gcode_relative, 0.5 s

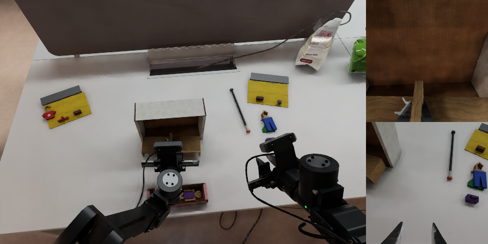R 376 -223 171, 76 21 -62, 27 -96 0, 27. L 487 21 67, 98 -5 -17, -5 -100 1, 8. Camera 164 0 748, 51 -3 -86, -6 -100 0

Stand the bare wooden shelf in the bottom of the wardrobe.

T1 G91 G1 X0.0 Y0.0 Z0.0 A0.0 B0.0 C0.0 S25.8
T2 G91 G1 X31.0 Y-0.3 Z-0.1 A0.0 B-0.2 C3.0 S0.0
